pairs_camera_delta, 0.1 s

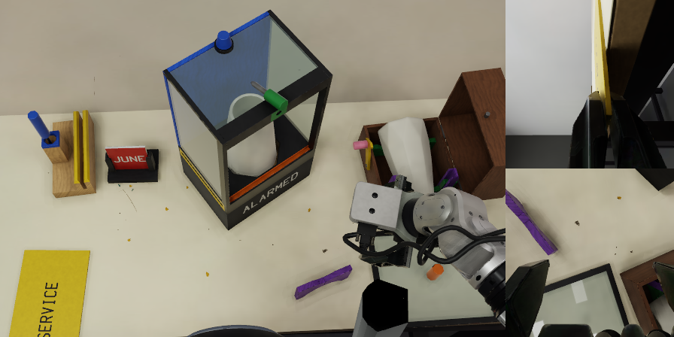R 164 81 823, -39 19 90, 24 -92 30, 79. L -270 276 833, -42 -82 39, -1 44 90, 3. Camera 875, 1 -44 -90

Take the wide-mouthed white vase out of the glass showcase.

R: position x=-25 y=-13 z=-4 rotation rx=+2.8 ry=-4.7 rz=+5.0 grip=+1 | L: position x=+0 y=+0 z=+0 rotation rx=+0.0 ry=+0.0 rz=-0.1 grip=-3
